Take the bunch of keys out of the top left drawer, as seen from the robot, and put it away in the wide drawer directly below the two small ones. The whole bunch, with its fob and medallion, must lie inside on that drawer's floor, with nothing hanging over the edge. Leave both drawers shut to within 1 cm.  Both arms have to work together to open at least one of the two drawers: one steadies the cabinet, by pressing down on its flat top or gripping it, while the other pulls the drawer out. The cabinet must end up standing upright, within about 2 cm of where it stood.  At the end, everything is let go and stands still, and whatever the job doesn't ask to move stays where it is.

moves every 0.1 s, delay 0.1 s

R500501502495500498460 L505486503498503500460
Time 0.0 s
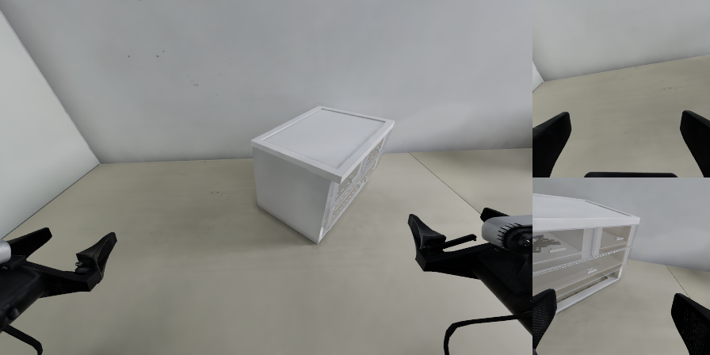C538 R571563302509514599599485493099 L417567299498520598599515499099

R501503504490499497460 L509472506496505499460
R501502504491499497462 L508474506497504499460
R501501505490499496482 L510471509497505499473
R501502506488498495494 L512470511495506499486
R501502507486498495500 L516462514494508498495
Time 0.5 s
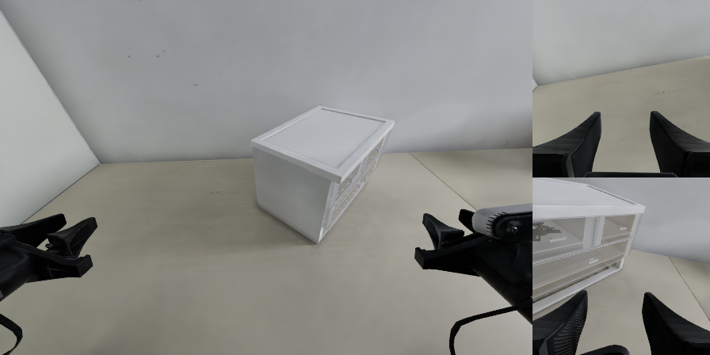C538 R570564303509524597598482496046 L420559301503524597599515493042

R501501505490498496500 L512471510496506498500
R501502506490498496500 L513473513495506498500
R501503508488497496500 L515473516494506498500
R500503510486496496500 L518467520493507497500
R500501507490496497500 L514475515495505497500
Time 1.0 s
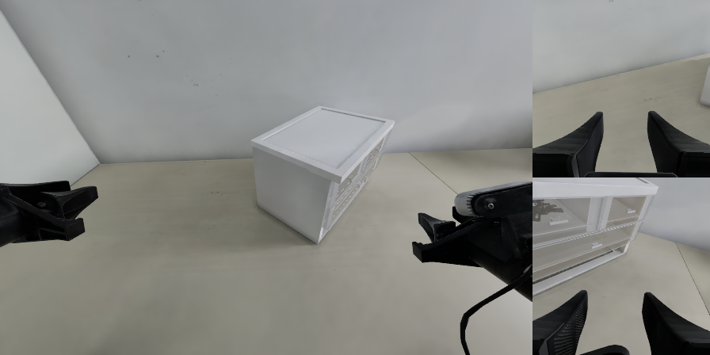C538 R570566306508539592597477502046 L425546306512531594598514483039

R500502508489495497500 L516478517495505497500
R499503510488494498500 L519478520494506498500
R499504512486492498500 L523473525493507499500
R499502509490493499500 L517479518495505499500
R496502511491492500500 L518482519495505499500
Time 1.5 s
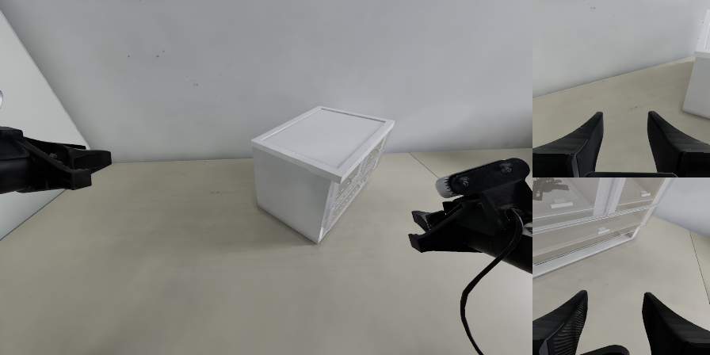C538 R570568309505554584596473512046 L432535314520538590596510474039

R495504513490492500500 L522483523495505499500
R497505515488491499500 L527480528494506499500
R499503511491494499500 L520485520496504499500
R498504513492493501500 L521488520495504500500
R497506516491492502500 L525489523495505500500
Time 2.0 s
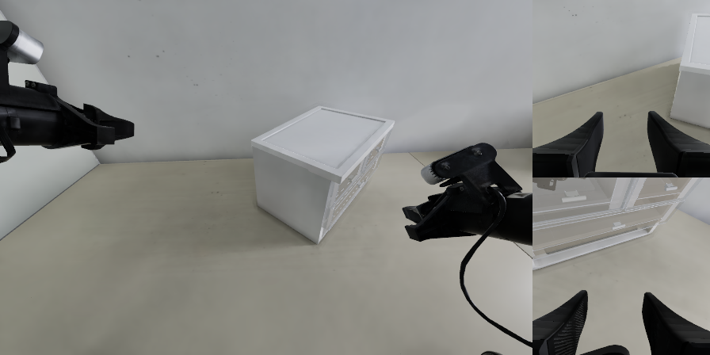C538 R568569314496565576593475526046 L440528323527543586594509467039

R496507519489489502500 L530487528494506500500
R497504514492492501500 L522490521496504499500
R497505515493491502500 L525493520495505500500
R497508519492490504500 L530496522494505500500
R497510523492488504500 L536493525494506499500
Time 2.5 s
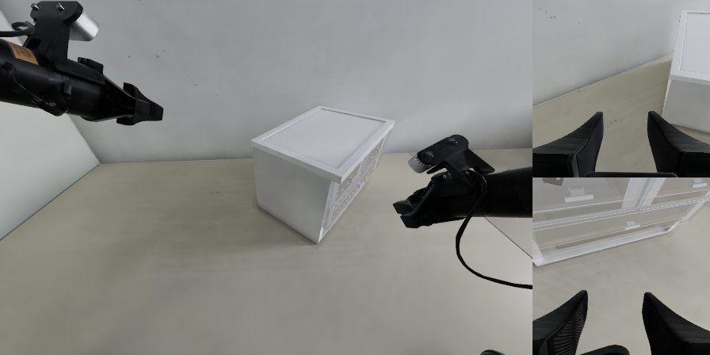C538 R567572320486573566590481539046 L450526333531550581591508460039

R497506517494491504500 L527496518496504499500
R498508518495491504500 L527499517496504499500
R498509522496489506500 L532500518495505499500
R498512526495487507500 L538501522494506500500
R498508519497490506500 L529501516495504500500
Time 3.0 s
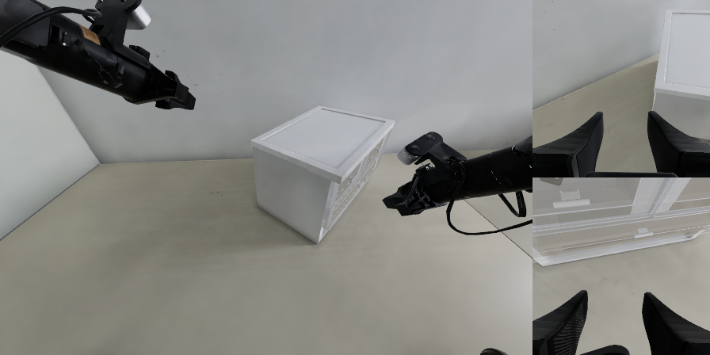C538 R566577328473578557585491553046 L462525341536555575588507453039

R499510520498490507500 L531503514495504499500
R500513524499489508500 L535505515495504499500
R500515529500488509500 L540507518495505500500
R500510521501491507500 L529506512496504500500
R501511521502491508500 L529508511496504500500
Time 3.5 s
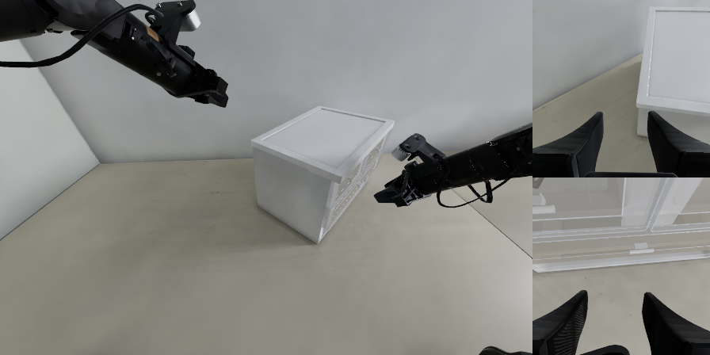C538 R566583338459577550577500564046 L475527349540560569584505447039

R503514525503490510500 L533509511495504500500
R504518530504489511500 L541511513495505500500
R502512522504492509500 L531509508495503500500
R500505511503495506500 L531512506495503500500
R499499504502497503500 L534513506496504500500
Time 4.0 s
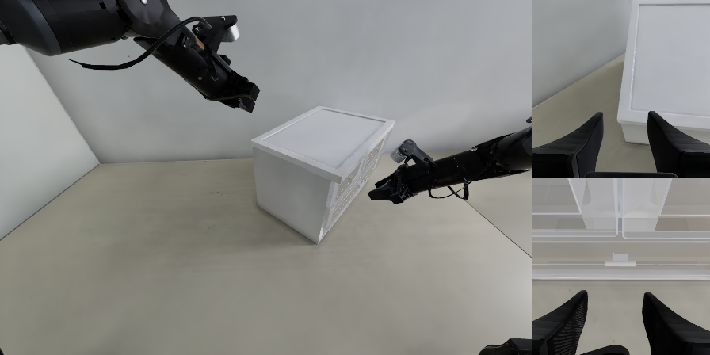C538 R567589347446570546569505572046 L487532353543565563581504441039

R499498501 L540516507496505500500
R500498501 L530513505496503500500
R499498501 L529515503496503500500
L532516502496503501500
L536518502496504501500
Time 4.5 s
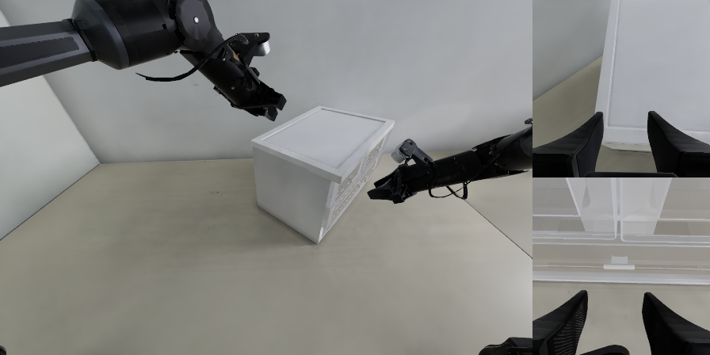C538 R567589348444569546568506574046 L500538356545569557578502437039

L529515501496503501500
L524514500496502500500
L520511500497502500500
L519510499
L517509498498502500500
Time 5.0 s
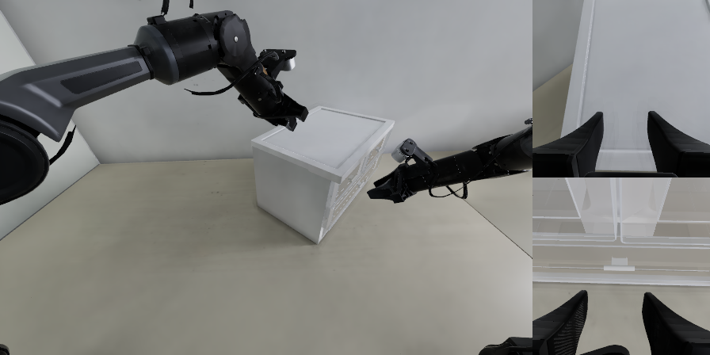C538 R567589348443568546567506574046 L510545357545572552575501433039

L515507498
L513505499
L511504499498501500500
L510504499
L510504499
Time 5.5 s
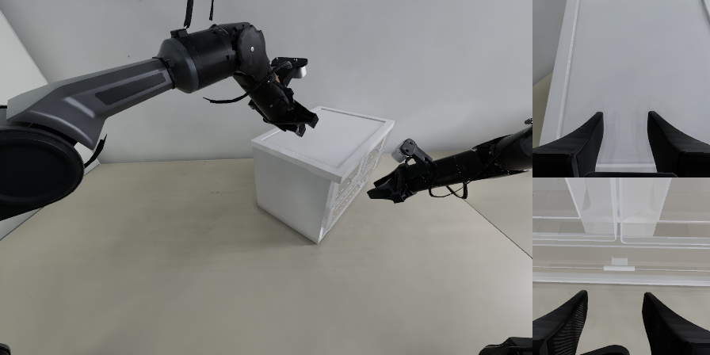C538 R567589348443568546567506574046 L515548357546573550573501432039

L510505498
L508503498
L505501499
L503499500
L503498500
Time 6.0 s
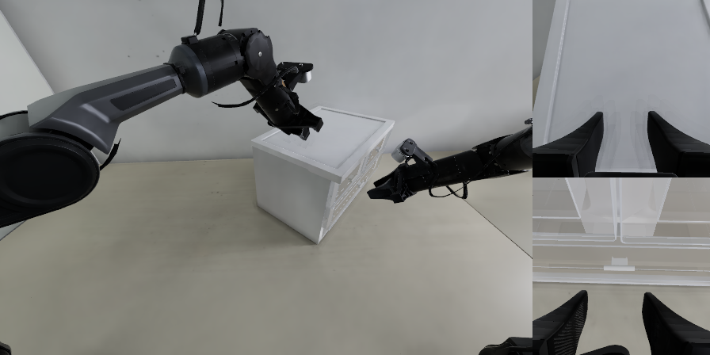C538 R567589348443568546567506574046 L517550356546574549573500431039

L503498500
L503498500
L502498500
hold
hold
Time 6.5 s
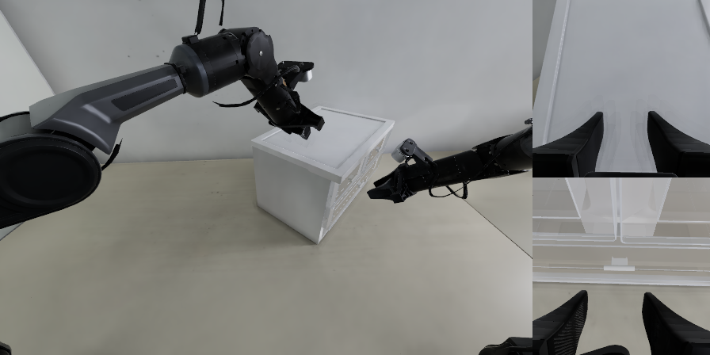C538 R567589348443568546567506574046 L518549357546574549573500432039

hold
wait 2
R496502504 L502508499
R493503509 L503515499
R493503508 L503514499
R493503509500501500495 L503512500
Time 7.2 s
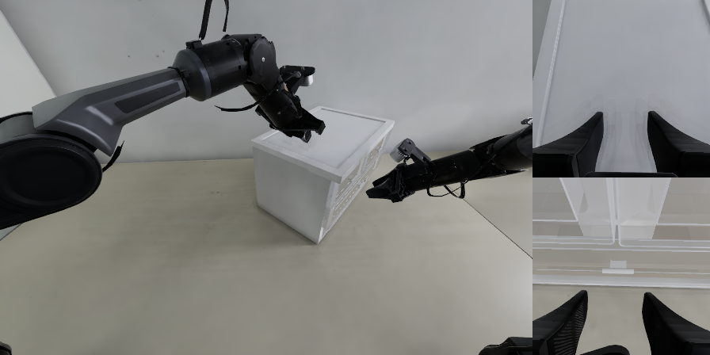C538 R566589349443568546567506574046 L518553356546575549573500432039

R494503508500502500495 L502509500
R494503509 L502510500
R496502506 L501505500
R496502506 L500505500
R495502506 L499508499
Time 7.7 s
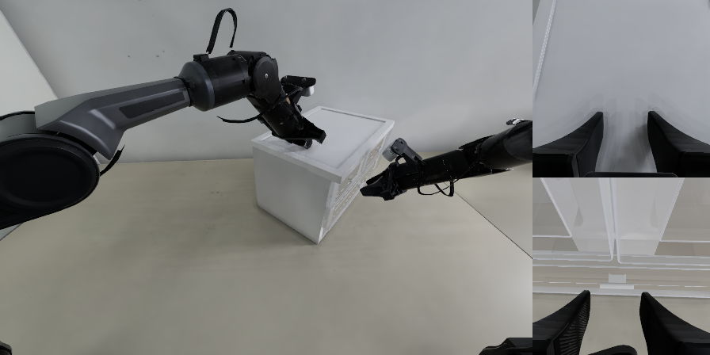C538 R564590351443567546567506574042 L519556356546574549573500432039

R496502506 L499509499
R498502505 L499512498
R499502503 L498515498
R500502502 L498516498
R500501502499501499460 L498515498498501502500
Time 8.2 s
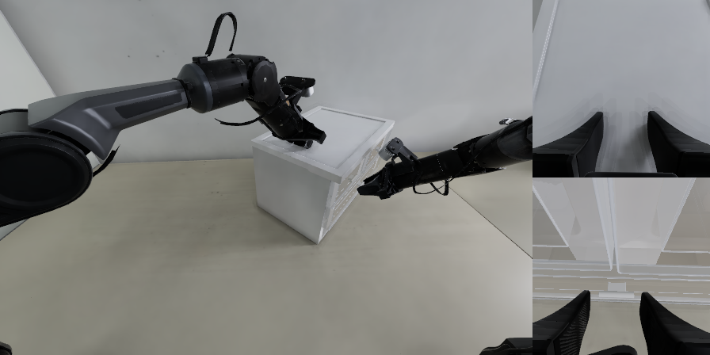C538 R562590353443567546567506574042 L520556357548572551573500432039

R500501502499501499460 L497515497497501503500
R500501501499501499472 L497515497497501503500
R500501501499501499472 L497515497497501503500
R500501501499501499472 L497515497497501503500
L497514497497501503500
L497514497497500503500
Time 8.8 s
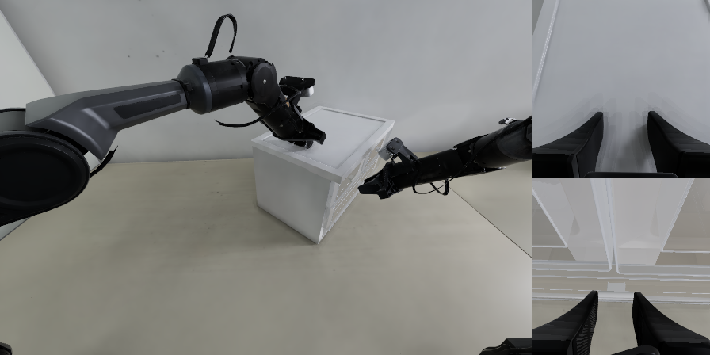C538 R562590353443568546567506574029 L520556357549571551573500432039

L497514497497500503500
L497513497497500503500
L497513497497500503500
L497513497497500503500
L497513497496500503500
L497513497496500503500
R508501494498501498490 L497513497497500503500
R516502487497501496490 L497513497497500503500
R525503478495500494490 L498512498497500503500
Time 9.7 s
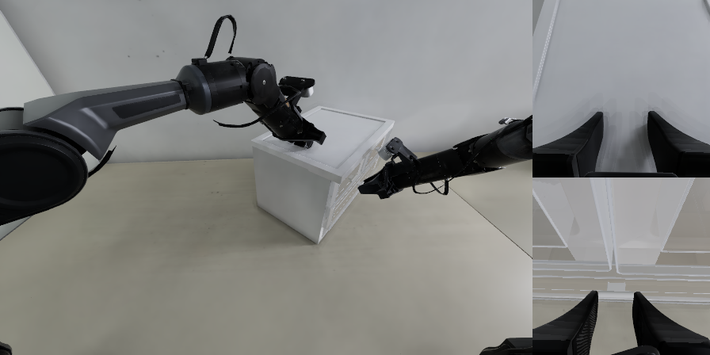C538 R563590353443568546567506574029 L520556357549570552573500432039

R534503469493500492490 L497512498497500503500
R530503473494501494490 L497512498497500503500
R531503472494501493490 L498512498497500503500
R534504469493500493490 L498512498497500503500
R529503474494501494490 L498512498497500503500
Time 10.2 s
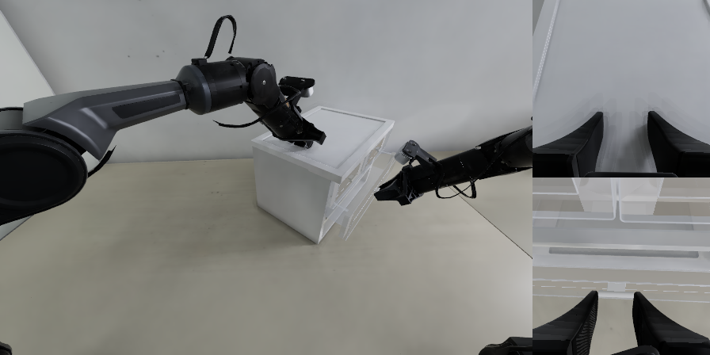C538 R571590345447574541567506574029 L520556357549570552573500432039

R531503472494501493490 L498512498497500503500
R534504469493501492490 L497512498497500503500
R529504474494501493490 L497512498497500503500
R530504473494501493490 L498512498497500503500
R529504473494501493490 L497512498497500503500
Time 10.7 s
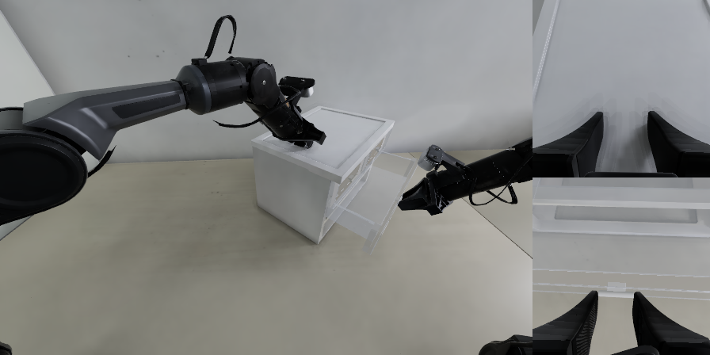C538 R581590336452580536566506574029 L520556357549570552573500432039

R529504473494501493490 L498512498497500503500
R522504479495501495490 L497512498497500503500
R519504482495501495490 L497512498497500503500
R518504483496501495490 L497512498497500503500
R519504483496501495490 L498512498497500503500
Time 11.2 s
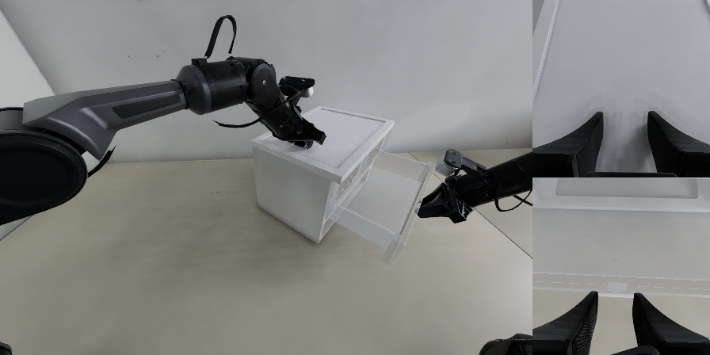C538 R588590330456583533567506574029 L520556357549570552573500432039

R518505483496500495490 L498512498497500503500
R516505485496500496490 L498512498497500503500
R515505486496500496490 L498512498497500503500
R514505486496500496490 L497512498497500503500
R514505485496500496490 L498512498497500503500
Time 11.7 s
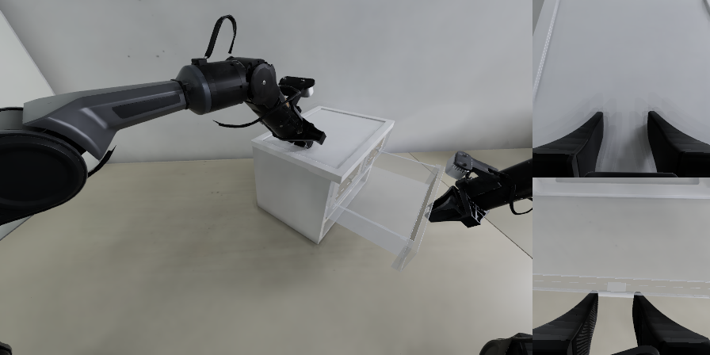C538 R592590327457585531567506574029 L520556357549570552573500432039

R513505487497500496490 L498512498497500503500
R511505488497500497490 L497512498497500503500
R509505490497500497490 L497512498497500503500
R508505491497500497490 L498512498497500503500
R507504491497500497490 L498512498497500503500
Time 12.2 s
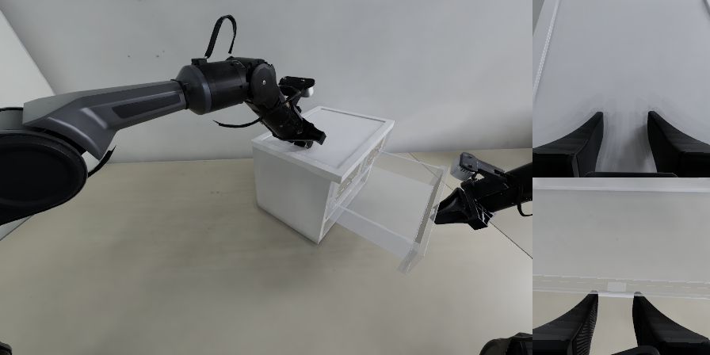C538 R593590325458586531567506574029 L520556357549570552573500432039

R507504491497500497490 L497512498497500503500
R507505492498500497490 L498512498497500503500
R506504493498500498490 L498512498497500503500
R504504495 L498512498497500503500
R503504495 L497512498497500503500
R503504495 L498512498497500503500
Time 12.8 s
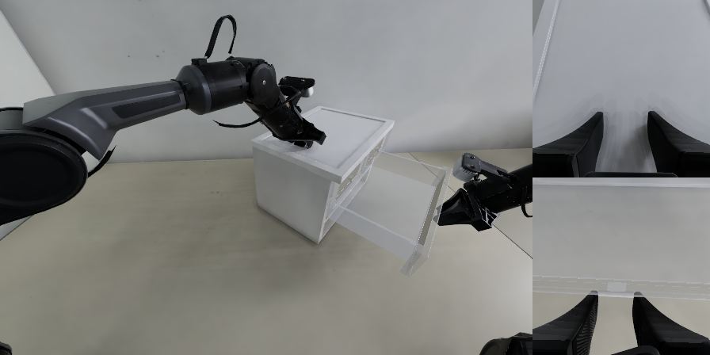C538 R594590324459586530567506574029 L520556357549570552573500432039

R503504496499500499518 L498512498497500503500
R503504496499500499518 L497512498497500503500
R503504496499500499514 L498512498497500503500
R497502498 L498512498497500503500
R493499500 L497512498497500503500
R494498501 L497512498497500503500
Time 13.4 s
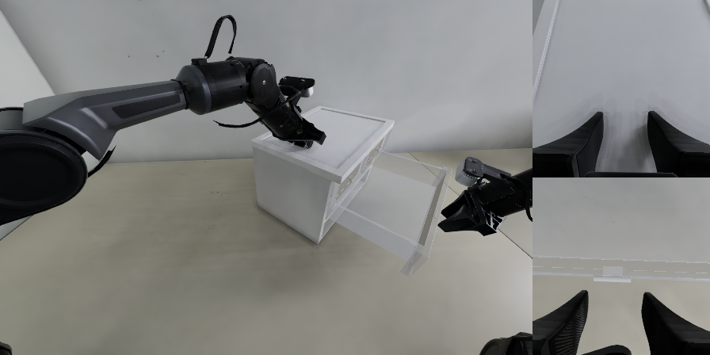C538 R597592323463589528568505573045 L520556357549570552573500432039

R495498502 L498512498497500503500
R496498502 L498512498497500503500
R506493492501500500500 L497512498497500503500
R516488483 L497512498497500503500
R515468484505503493500 L498512498497500503500
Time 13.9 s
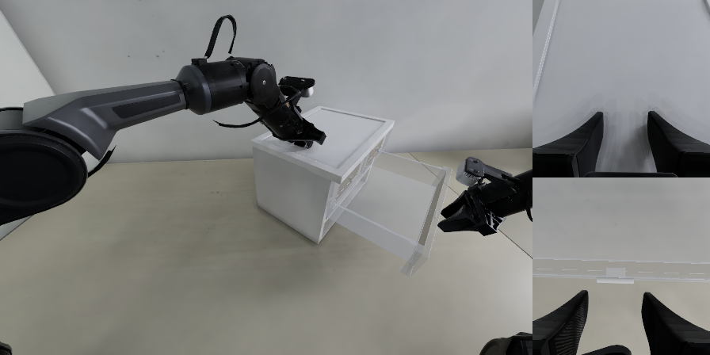C538 R597592322461588529569506573045 L520556357549570552573500432039

R510449488510505487500 L498512498497500503500
R497439496513506484500 L497512498497500503500
R486440498513507486500 L498512498497500503500
R473460504510504493500 L498512498497500503500
R464478509507501499500 L497512498497500503500
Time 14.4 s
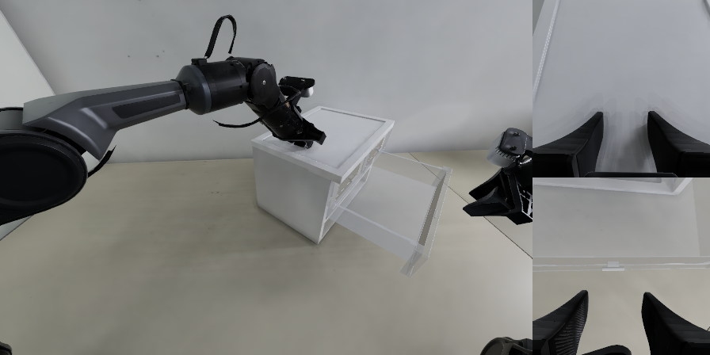C538 R598572319477587544573485567045 L520556357549570552573500432039

R460491512505499502500 L497512498497500503500
R460495515505498503500 L498512498497500503500
R461496517505498503500 L498512498497500503500
R462496518506498503500 L497512498497500503500
R462496518506499503500 L497512498497500503500
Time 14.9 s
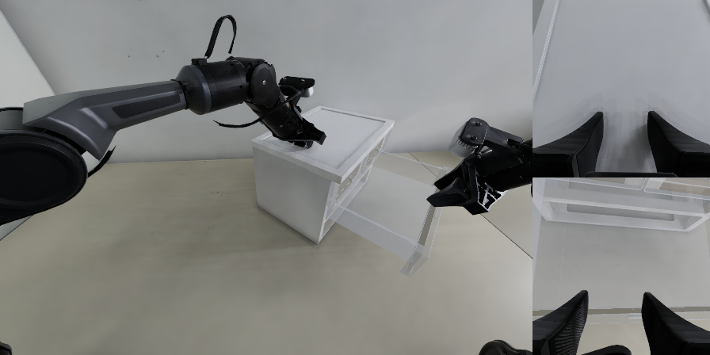C538 R580570323470584546570487570045 L520556357549570552573500432039

R462496517506499504500 L498512498497500503500
R465495517506499504500 L498512498497500503500
R476495513505500502500 L497512498497500503500
R480495512504500501500 L498512498497500503500
R483495511504500501500 L498512498497500503500
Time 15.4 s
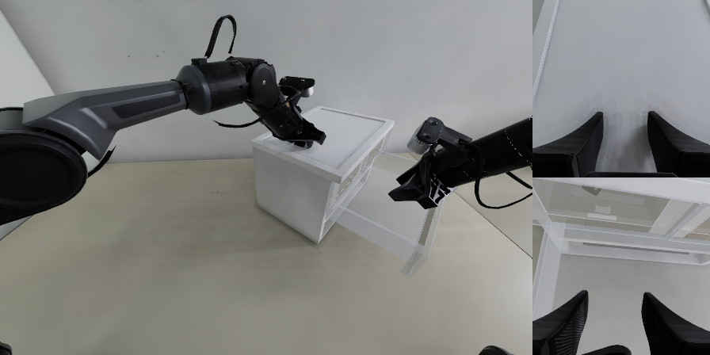C538 R564570327463580547567488573045 L520556357549570552573500432039

R484495510504500501500 L498512498497500503500
R486496509504501501500 L497512498497500503500
R489497508504501501500 L497512498497500503500
R491497508503501500500 L497512498497500503500
R493496507503501500500 L498512498497500503500
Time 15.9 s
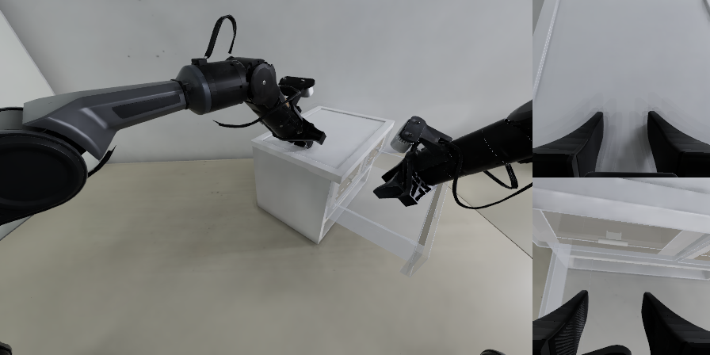C538 R558570330460578548566488574045 L520556357549570552573500432039

R493496507503501500500 L498512498497500503500
R494497507503501500500 L498512498497500503500
R494497507503501500500 L498512498497500503500
R497498506 L498512498497500503500
R500498505 L497512498497500503500
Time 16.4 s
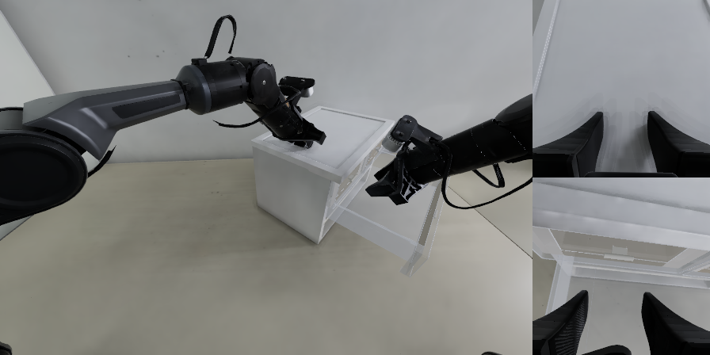C538 R554570331458577549565488575045 L520556357549570552573500432039

R501498505 L497512498497500503500
R502498504 L498512498497500503500
R502498504 L498512498497500503500
R502498504 L497512498497500503500
R501498503 L498512498497500503500
R501499502 L498512498497500503500
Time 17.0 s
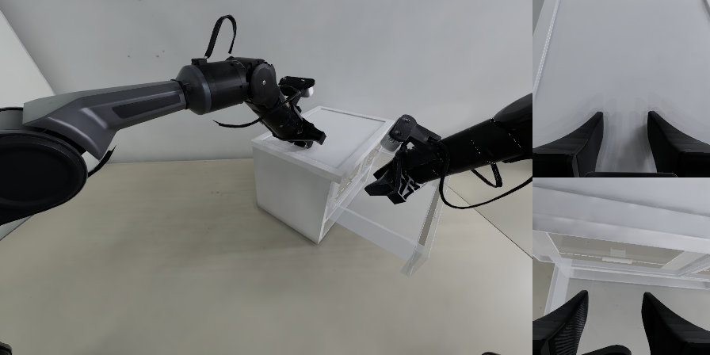C538 R554570331459576550566487574045 L520556357549570552573500432039

R500499502 L497512498497500503500
L497512498497500503500
L498512498497500503500
L498512498497500503500
L497512498497500503500
R495503504 L498512498497500503500
R491506508 L497512498497500503500
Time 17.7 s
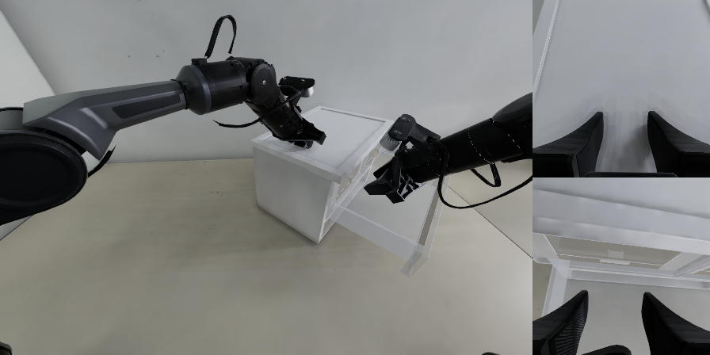C538 R554570332459576551566486574045 L520556357549570552573500432039

R492506508 L497512498497500503500
R493506508500501501495 L498512498497500503500
R493505507500500501495 L498512498497500503500
R493505507 L497512498497500503500
R493504506 L497512498497500503500
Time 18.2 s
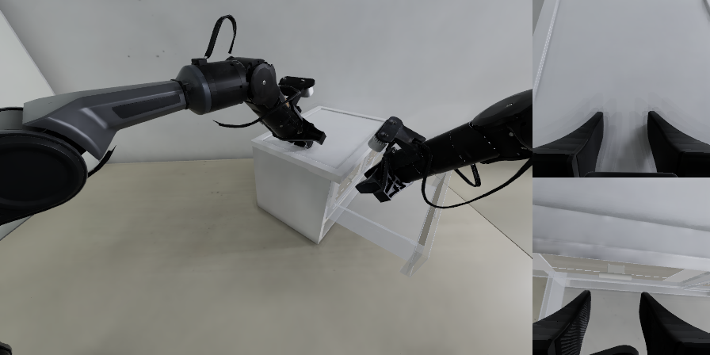C538 R551572335459576551566487574041 L520556357549570552573500432039

R495503505 L497512498497500503500
R495502506 L498512498497500503500
R495501507 L498512498497500503500
R495500507 L497512498497500503500
R497499506 L497512498497500503500
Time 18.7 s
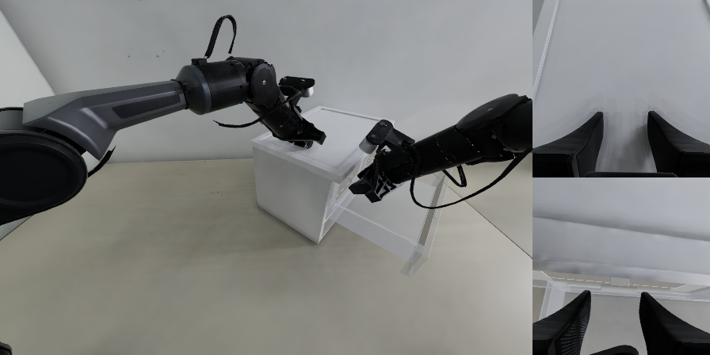C538 R548574336459576550566487574041 L520556357549570552573500432039

R499498504 L497512498497500503500
R500498503500501499460 L498512498497500503500
R500499502500500499460 L498512498497500503500
R500499501500500499472 L498512498497500503500
R500499501500500499472 L498511498497500503500
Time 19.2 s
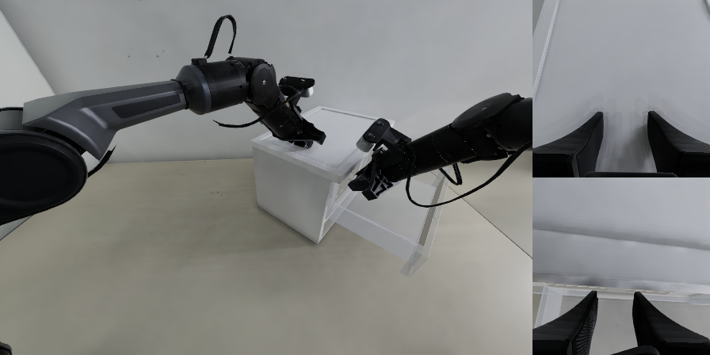C538 R547573337459576551567487573029 L520556357549570552573500432039

R500499501500500500472 L498511498497500503500
L498511498497500503500
L498511498497500503500
L498511498497500503500
L498511498497500503500
L498511498497500503500
L498511498497500503500
L498511498497500503500
L498511498497500503500
R508500493499500498490 L498511498497500503500
R517500485498500497490 L498511498497500503500
R526501475497500496490 L498511498497500503500
R535501469496501495490 L498511498497500503500
R530502472497500495490 L497511498497500503500
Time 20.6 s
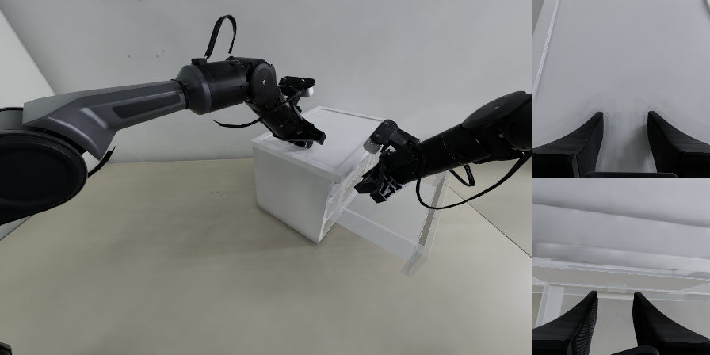C538 R552573334461578549567488573029 L520556357549570552573500432039

R530502471497500495490 L498511498497500503500
R533502469496500494490 L498511498497500503500
R529502473497500494490 L498511498497500503500
R529502472497500494490 L498511498497500503500
R529502472497500494490 L497511498497500503500
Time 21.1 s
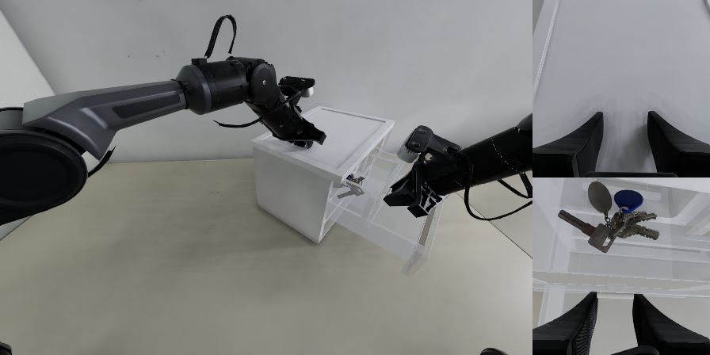C538 R563573324464582545567489573029 L520556357549570552573500432039

R528503473497500494490 L497511498497500503500
R520502481499500495490 L498511498497500503500
R517503483499500495490 L498511498497500503500
R516503484499499495490 L498511498497500503500
R517503484499500495490 L497511498497500503500
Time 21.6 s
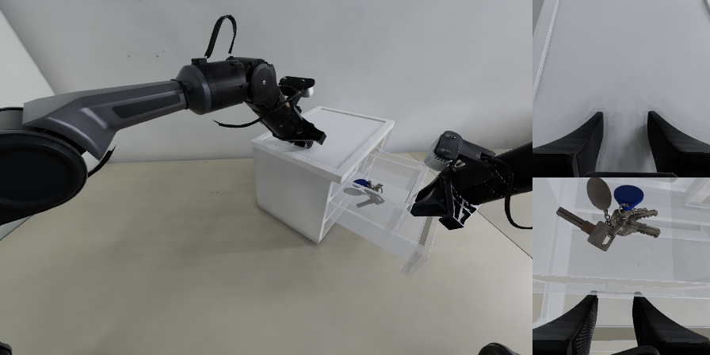C538 R570573317467584542568490573029 L520556357549570552573500432039

R515502485499500495490 L498511498497500503500
R513502487499499495490 L498511498497500503500
R512503488500499496490 L498511498497500503500
R512503488500499496490 L497511498497500503500
R512503488500499495490 L498511498497500503500
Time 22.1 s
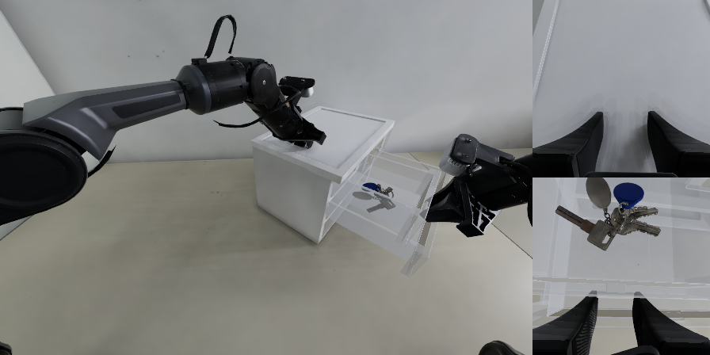C538 R574573314468585541568490573029 L520556357549570552573500432039

R511503489499499495490 L498511498497500503500
R509502491500499496490 L498511498497500503500
R507502493500499496490 L497511498497500503500
R506503494500499496490 L497511498497500503500
R505503494500499496490 L498511498497500503500
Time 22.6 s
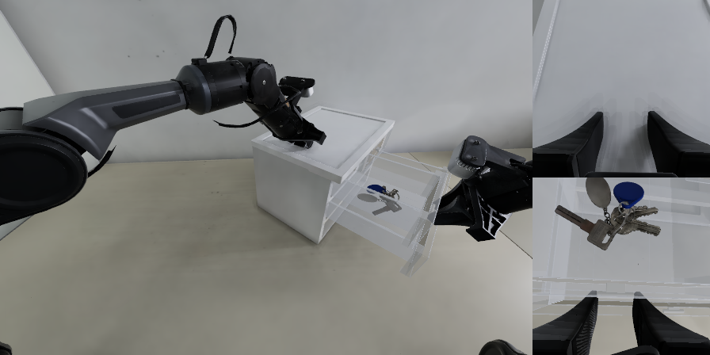C538 R576573312469586541568490573029 L520556357549570552573500432039

R505502494500499496490 L498511498497500503500
R505502495500499496490 L498511498497500503500
R504502495500499497490 L498511498497500503500
R503502497 L497511498497500503500
R502502498 L497511498497500503500
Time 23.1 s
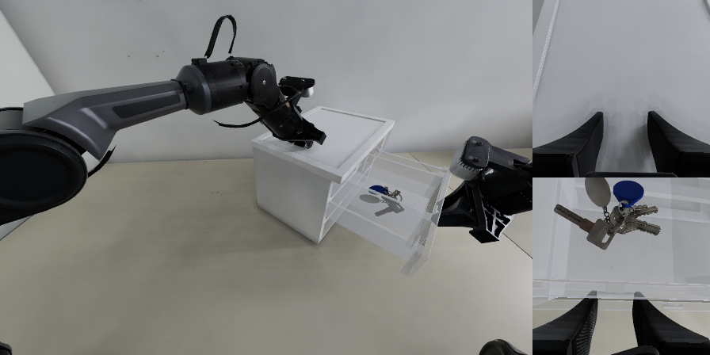C538 R577573311471586541568489572029 L520556357549570552573500432039

R501502499 L498511498497500503500
R500502499 L498511498497500503500
L498511498497500503500
L497511498497500503500
L497511498497500503500
L498511498497500503500
R500501500500499499518 L498511498497500503500
R500502500500499499518 L498511498497500503500
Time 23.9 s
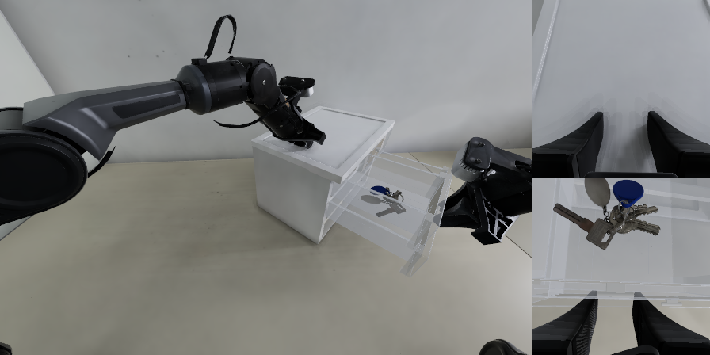C538 R577573311472587541568487573030 L520556357549570552573500432039

R500502500500499500514 L497511498497500503500
R495498501500502504500 L498511498497500503500
R494496502500503505500 L498511498497500503500
R495497502500503504500 L498511498497500503500
R496497502500503503500 L497511498497500503500
